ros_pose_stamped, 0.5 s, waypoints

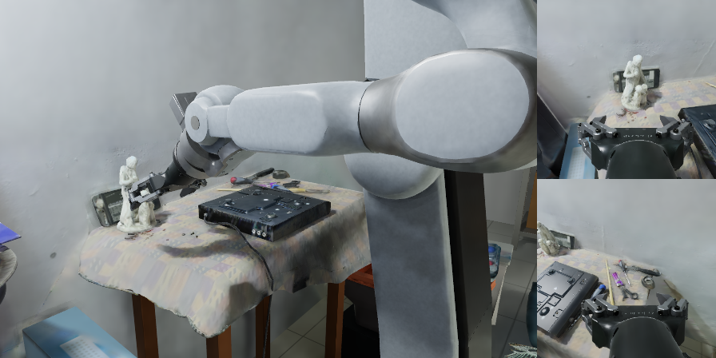R 355 -307 177, 67 30 -68, 40 -92 0, 93. L 413 210 85, 78 -14 -61, -16 -99 3, 102. Camera -238 682 352, 60 -75 -27, -78 -63 0
right_pose: {position: {x: 0.3550, y: -0.3073, z: 0.1772}, orientation: {x: -0.896, y: -0.186, z: -0.394, w: 0.083}}
right_gripper: {position: 0.0928}
left_pose: {position: {x: 0.4135, y: 0.2100, z: 0.0854}, orientation: {x: 0.894, y: -0.065, z: 0.441, w: 0.047}}
left_gripper: {position: 0.1018}

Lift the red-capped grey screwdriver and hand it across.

right_pose: {position: {x: 0.4978, y: -0.2342, z: 0.0541}, orientation: {x: -0.898, y: -0.322, z: -0.282, w: 0.102}}
right_gripper: {position: 0.0198}
